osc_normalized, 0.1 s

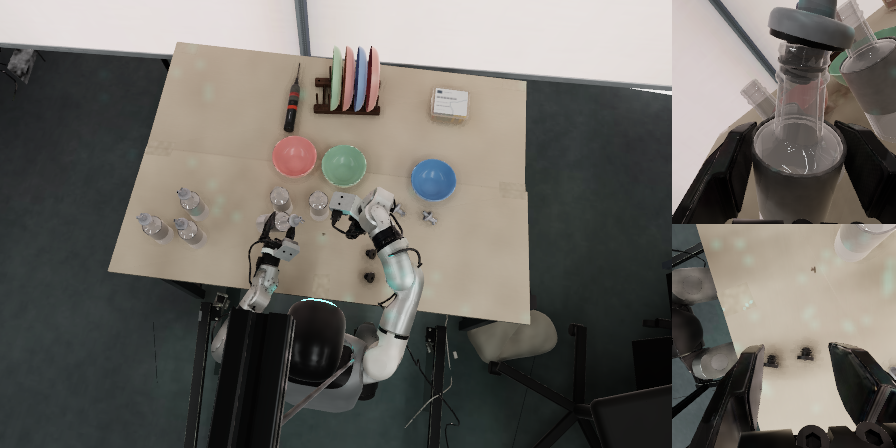R 321 -32 182, -15 32 -94, 95 -21 -22, 44. L 338 154 118, 99 -11 -1, -9 -79 -61, 53. Camera -32 -43 1367, 29 4 -96, 15 -99 0

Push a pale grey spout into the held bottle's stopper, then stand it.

[0.000, 0.000, 0.000, 0.000, 0.000, 0.000, -0.08, 0.001, 0.088, 0.002, -0.083, 0.011, -0.010, -0.02]
